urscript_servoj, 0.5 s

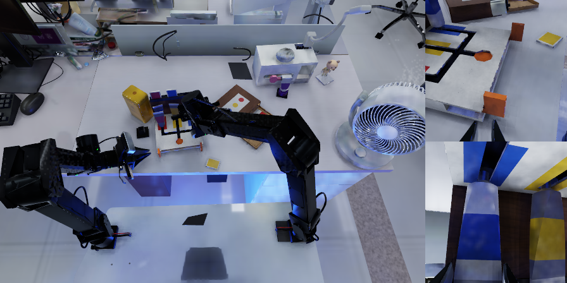R joints 44 115 76 2 21 -165, 432 38 102, 77 27 -58, -33 94 0, 38. L joints 13 92 25 3 68 64, 268 194 47, 35 -87 -34, -93 -37 0, 11. Camera -121 -16 832, 48 -2 -88, -3 -100 1
servoj([0.7723, 1.9991, 1.3331, 0.0352, 0.3709, -2.8871]) # right
rq_move(144) # right
servoj([0.2202, 1.6009, 0.4438, 0.0591, 1.1789, 1.1095]) # left
rq_move(223) # left

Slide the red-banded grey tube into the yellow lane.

servoj([0.7734, 1.9973, 1.3280, 0.0383, 0.3718, -2.8864]) # right
rq_move(110) # right
servoj([0.2203, 1.5988, 0.4438, 0.0595, 1.1787, 1.1083]) # left
rq_move(110) # left
